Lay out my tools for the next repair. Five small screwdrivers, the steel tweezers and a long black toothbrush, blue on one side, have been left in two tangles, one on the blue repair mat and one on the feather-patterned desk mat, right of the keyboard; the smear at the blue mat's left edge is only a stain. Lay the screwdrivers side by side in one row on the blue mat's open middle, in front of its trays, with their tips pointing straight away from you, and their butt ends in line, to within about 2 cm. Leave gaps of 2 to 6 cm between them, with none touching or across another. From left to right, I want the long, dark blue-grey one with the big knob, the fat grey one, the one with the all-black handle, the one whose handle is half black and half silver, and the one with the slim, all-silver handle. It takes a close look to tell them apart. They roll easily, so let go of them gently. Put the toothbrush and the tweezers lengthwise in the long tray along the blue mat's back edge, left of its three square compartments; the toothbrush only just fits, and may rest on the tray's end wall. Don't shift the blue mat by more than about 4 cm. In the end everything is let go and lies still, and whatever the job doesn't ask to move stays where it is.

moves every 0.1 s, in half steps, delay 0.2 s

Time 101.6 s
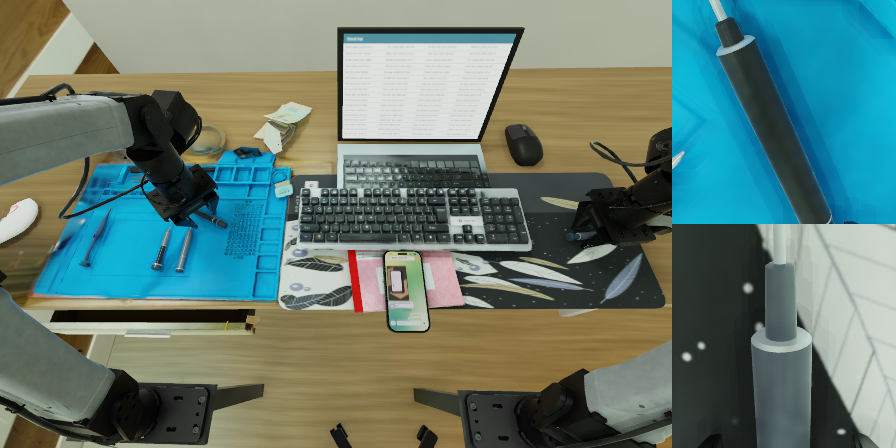C564 R620637308500600501507501400037 L434631318500600495568504573039

L499500524512474501500
L499506522512486501500
L498508518510492502500
L497512514508494502500
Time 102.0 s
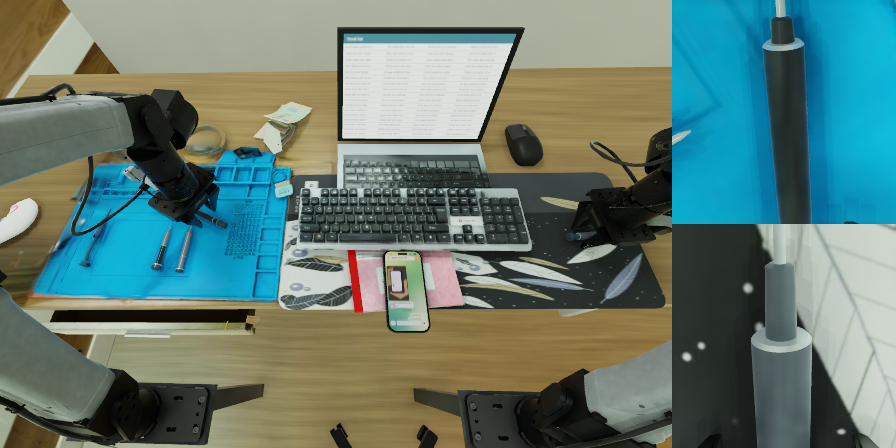C564 R620637308500600501507501400037 L435632319501600497548502588039

L497514514508494502500
L497516512506496501500
L497518512505496503500
L497520512503496503500
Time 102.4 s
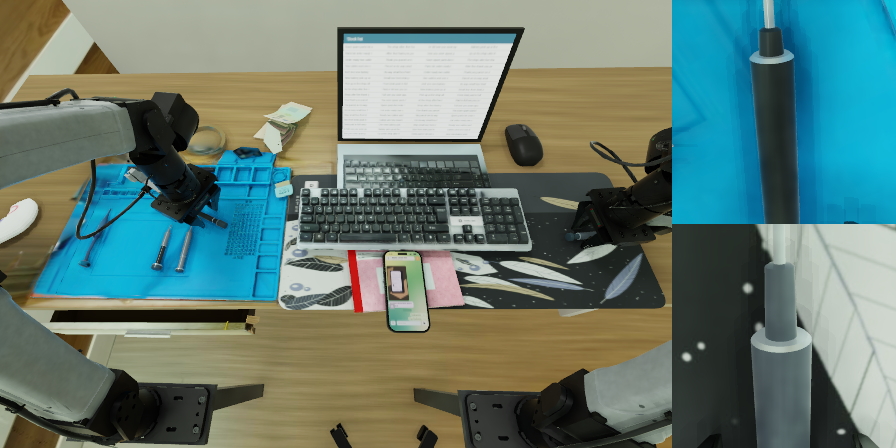C564 R620637308500600501506501400037 L435633320502600499547500588039

L497516512503496503500
L497510512503496503500
L498504510505496503500
L496502509505498503500
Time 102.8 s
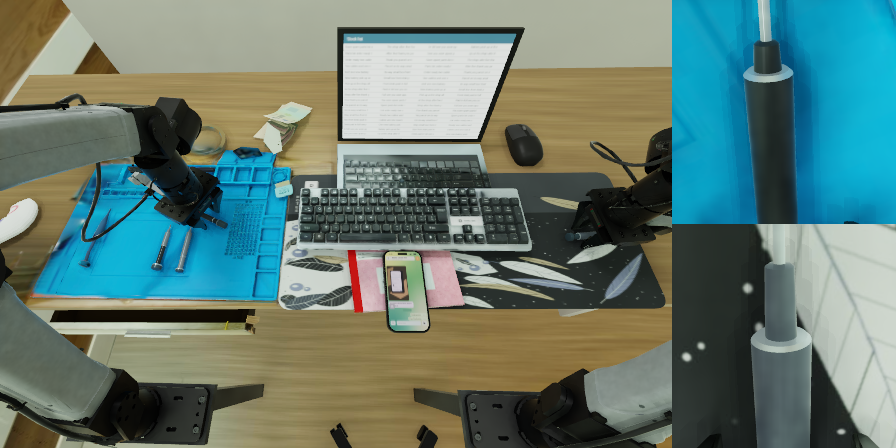C564 R620637308500600501506501400037 L435636320502600499546501589039

L496502507
L496500509
L496500507
L497500505
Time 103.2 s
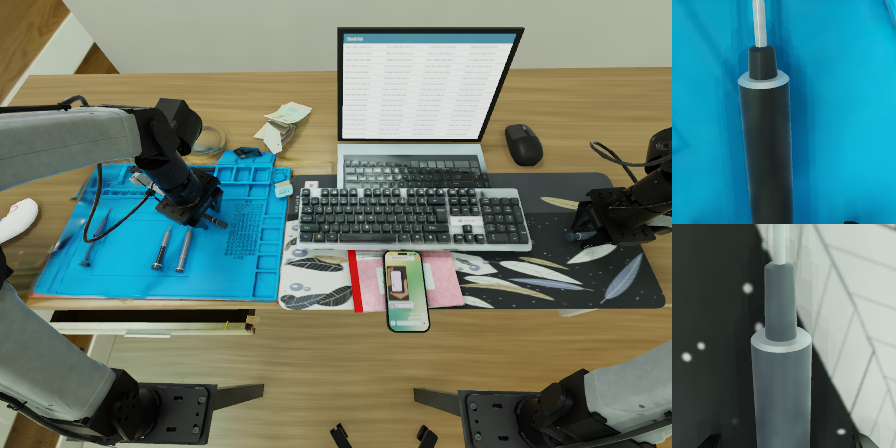C564 R620637308500600501506501400037 L435636321502600499546500589039

L497500503
hold
hold
hold
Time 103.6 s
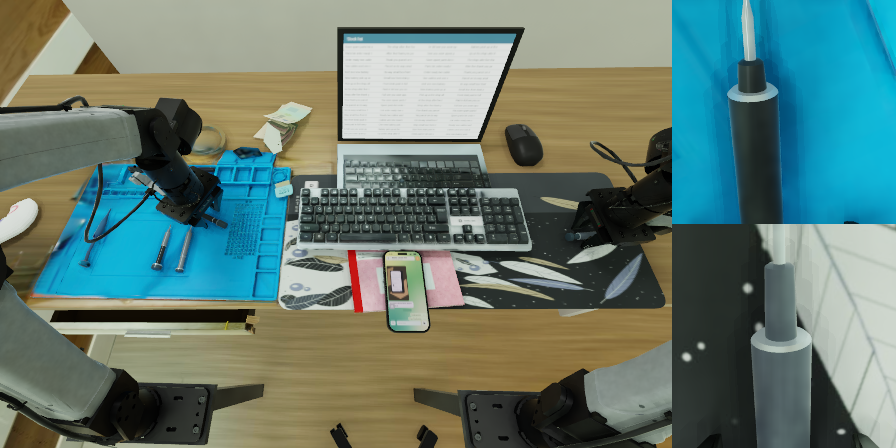C564 R620637308500600501506501400037 L434636321501600501545499589039

hold
hold
R500500500500500500462 L500498498500500498461
R500500500500500500462 L500498500500500498461
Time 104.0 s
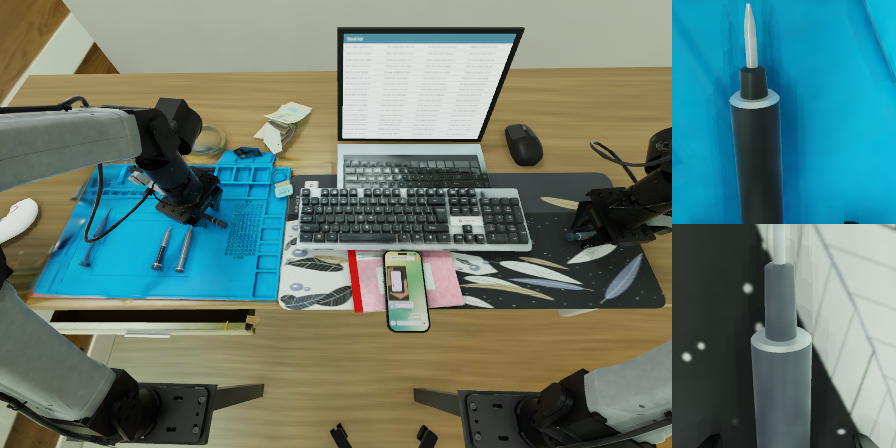C564 R620637308500600501506501400037 L434636321500600501545499589039

R498500502502500500484 L500498500500500498483
R498500500502500500487 L502496500500500498491
R498500500502500500487 L502498500500500498491
R498500502502500500487 L502498500500500498491
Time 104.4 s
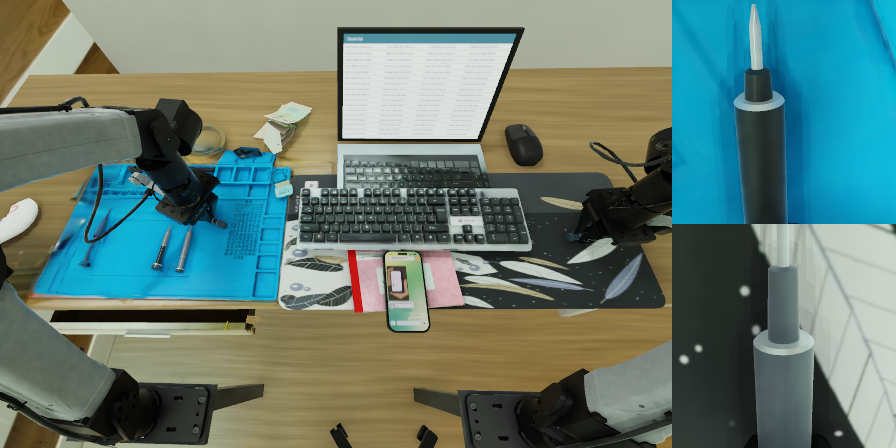C564 R620637308501600501506501400013 L434637321500600501545499589009

hold
hold
hold
hold
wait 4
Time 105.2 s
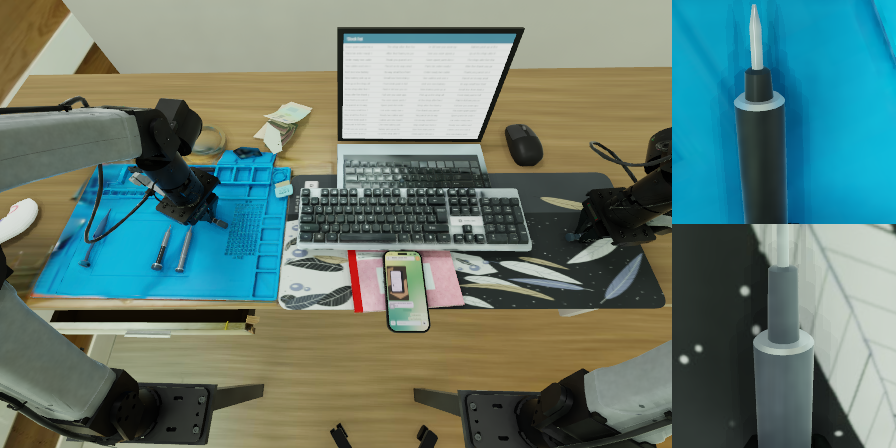C564 R620637308501600501506501400013 L434637321501600501545499589009

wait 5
R498484500 L500484502
R498470500 L500470500
R494440501504498501490 L491454496500508500491
R488412499 L483444494502518500491
R488388506510496500490 L479442495502524500491
R471378510521494499490 L476458490500530502491
R454382506529490500490 L476474488498536502491
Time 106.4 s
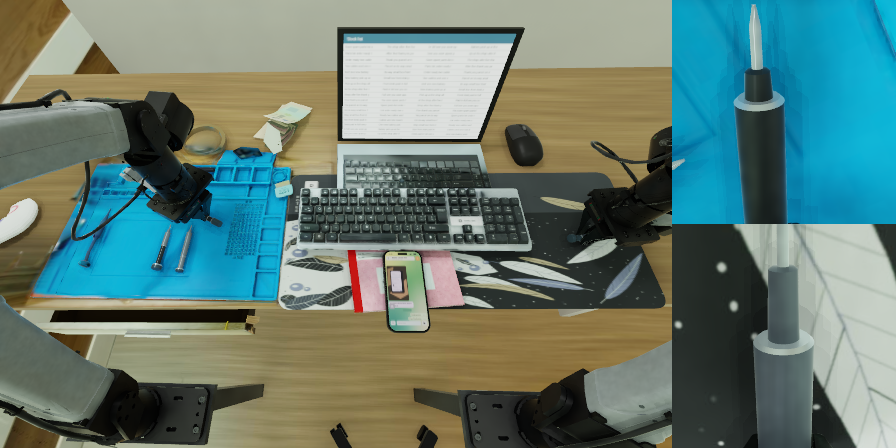C564 R619634307499600498507498400013 L433631320501600501548499588009

R436390504532486505490 L473484486498538502491
R444422502525488508490 L482488490500530502491
R438436502526488510490 L481492485500532502491
R428444502530484511490 L478498481498536502491
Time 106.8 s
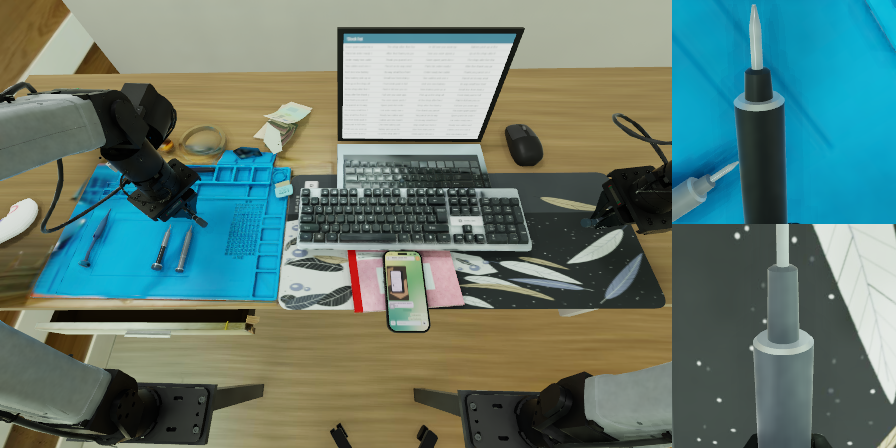C564 R614619308502600509510509401013 L428627319501600501559498580009

R417438504536482512490 L472502477495538503491
R412430515542480512490 L468500478498540502491
R412432519546478513490 L470500479498542502491
R415442520544480514490 L472500479500542502491
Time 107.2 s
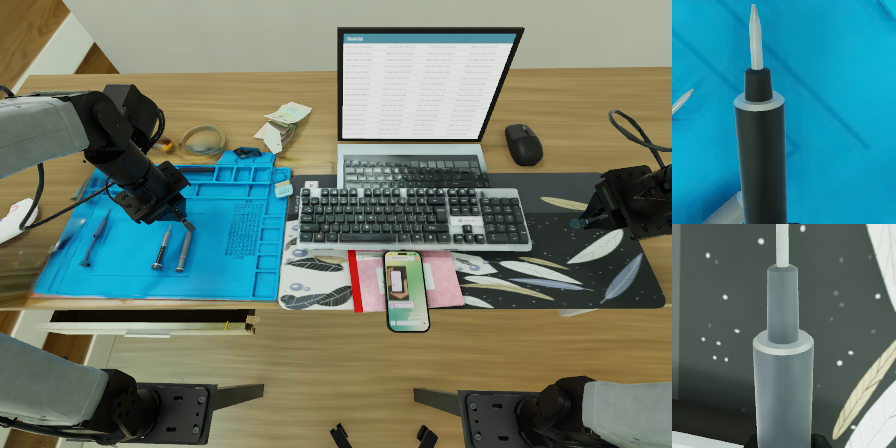C564 R604614305496598517516518403013 L424626317501600501571498571009

R412450519544478516490 L473500482500542502491
R409452522545478517490 L471500481500544502491
R411456523543478518490 L473498486500542502491
R406456524545478520490 L471498485500542502491
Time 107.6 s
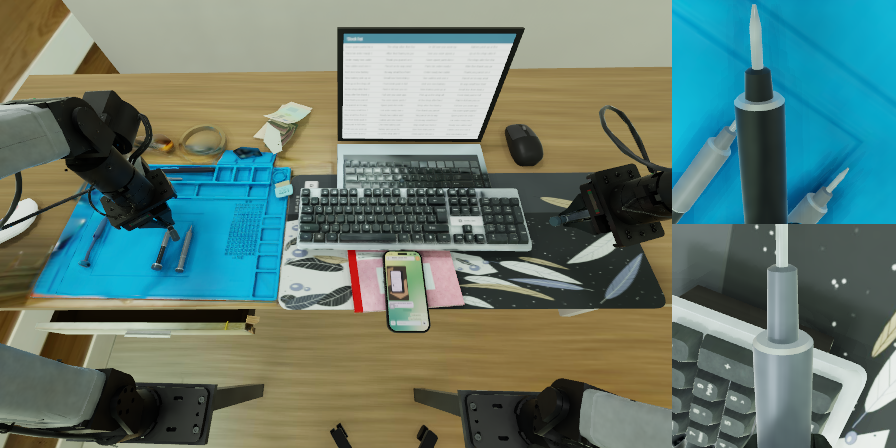C564 R591609305489595530524532409013 L419626313501600500582499557009

R406456526545478520490 L471500485500544502491
R406458524543478520490 L473500484500542502491
R406454524544476522490 L471500483500544502491
R404452525544476524490 L471500483500544502491
